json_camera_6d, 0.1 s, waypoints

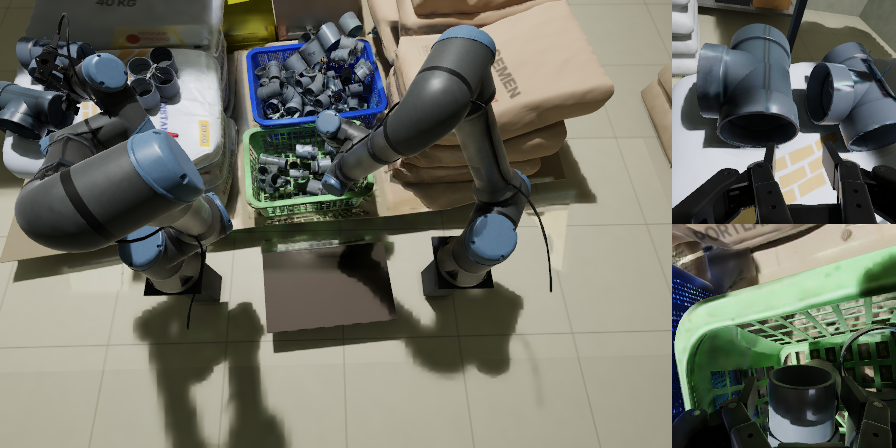R 30 -277 1338, 17 2 98, -3 100 -2, 71. L -694 -345 964, -73 -11 67, 24 -96 11, 42. Camera 1256, 1 -36 -93
{"right": {"position": [0.030, -0.277, 1.338], "rotation": [0.984, 0.029, -0.174, -0.032, 0.999, -0.018], "gripper": 0.071}, "left": {"position": [-0.694, -0.345, 0.964], "rotation": [-0.637, -0.240, -0.733, 0.239, -0.965, 0.108], "gripper": 0.042}}

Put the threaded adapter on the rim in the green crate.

{"right": {"position": [0.030, -0.276, 1.338], "rotation": [0.983, 0.018, -0.180, -0.020, 1.000, -0.012], "gripper": 0.071}, "left": {"position": [-0.693, -0.344, 0.963], "rotation": [-0.637, -0.239, -0.733, 0.240, -0.965, 0.106], "gripper": 0.042}}
